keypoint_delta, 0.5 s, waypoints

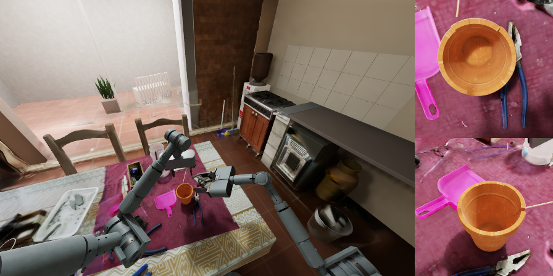R -35 618 439, -83 49 28, 32 0 95, 88. L -133 614 496, 1 98 20, 99 -4 11, 88. Base. Camera 862, 0 60 80, 100 0 0

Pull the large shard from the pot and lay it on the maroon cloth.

R496510497504502529512506499 L494504500492500499508500501
